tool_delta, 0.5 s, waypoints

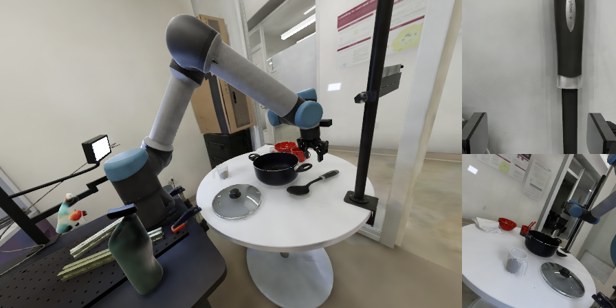R 333 300 586, 13 99 6, 40 0 -92, 58. Camera 430, -7 32 94, 98 22 0

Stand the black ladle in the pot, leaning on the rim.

R543530577501499499501
